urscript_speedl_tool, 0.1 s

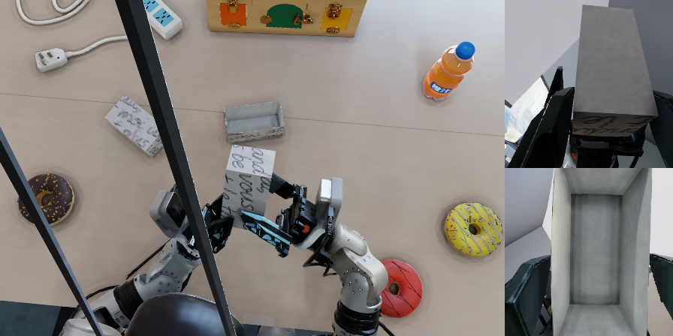R -1 656 162, -80 -45 39, 14 50 86, 73. L -26 678 151, 54 -78 32, -23 -50 -84, 52. Camera 917, 0 96 29, 100 0 0

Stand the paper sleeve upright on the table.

speedl(in_tool([0.001, -0.001, 0.011, 0.00, 0.00, 0.00]), a=5) # right
rq_move(26) # right
speedl(in_tool([0.000, 0.000, 0.000, 0.00, 0.00, 0.00]), a=5) # left
rq_move(105) # left
